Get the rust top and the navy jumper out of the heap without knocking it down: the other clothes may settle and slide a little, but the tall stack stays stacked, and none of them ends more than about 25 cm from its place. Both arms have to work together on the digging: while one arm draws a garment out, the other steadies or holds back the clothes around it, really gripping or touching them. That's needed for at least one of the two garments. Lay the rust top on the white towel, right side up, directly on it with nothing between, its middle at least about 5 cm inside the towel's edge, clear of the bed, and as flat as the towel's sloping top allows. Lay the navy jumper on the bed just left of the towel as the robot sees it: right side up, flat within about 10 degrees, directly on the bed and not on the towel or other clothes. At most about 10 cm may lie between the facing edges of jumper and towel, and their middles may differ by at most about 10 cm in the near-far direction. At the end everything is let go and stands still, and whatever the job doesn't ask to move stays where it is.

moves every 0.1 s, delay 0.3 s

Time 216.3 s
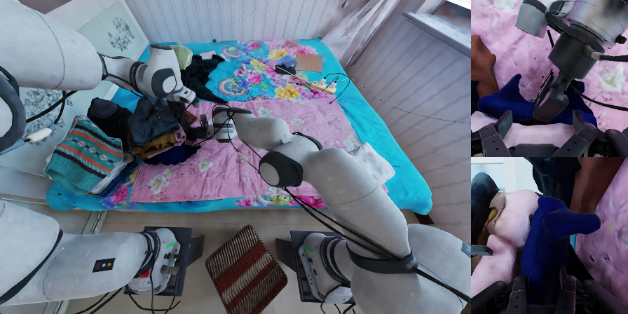C561 R412652371400502498502600502041e543589293 L427640371487599491554500416090e416519272

R508493503499499504490 L507504501
R507493503499499504490 L505504501501498499500
R505492503500499503490 L503503500
R503491503 L501502500
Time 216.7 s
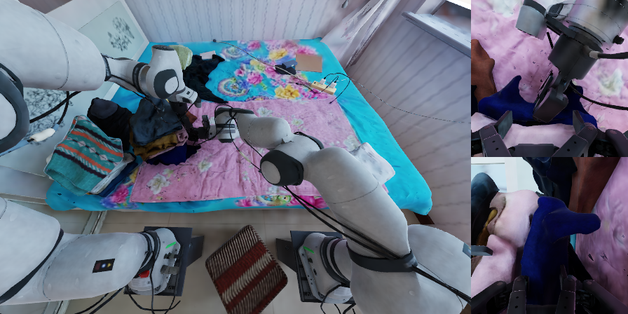C561 R415653371400500497500600500041e544590294 L429641372488599492555500416090e416519272

R501490503
R501490503
R501490503
R501490503
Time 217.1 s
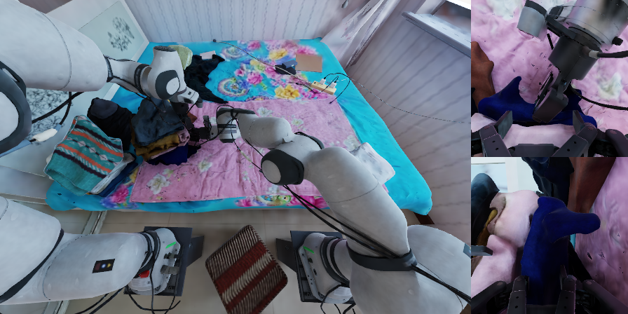C561 R415653371400499496499600500041e545590295 L430641372488599492556500417090e417520273

R501490503
R501492502
R500493502 L498501499
R500493502
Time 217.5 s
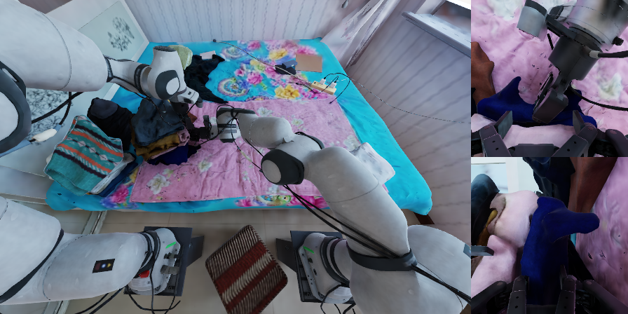C561 R416652371400498496498600500041e545590295 L431641372489599492556500417090e416519272

R500493502
R501493502
R501493503
R501493502
R501494502
R501495502
R501495502
